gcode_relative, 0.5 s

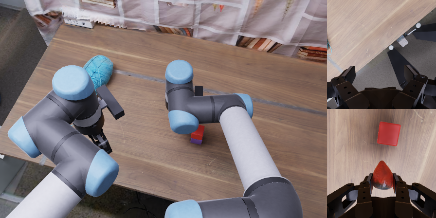R 540 67 123, 0 0 -100, -99 -17 0, 32. L 334 251 305, 0 1 -100, -65 -76 -1, 85. Camera 25 -17 1132, 47 12 -87, 24 -97 0

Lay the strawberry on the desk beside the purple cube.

T1 G91 G1 X-0.8 Y-0.5 Z-5.1 A0.0 B0.0 C0.0 S0.1
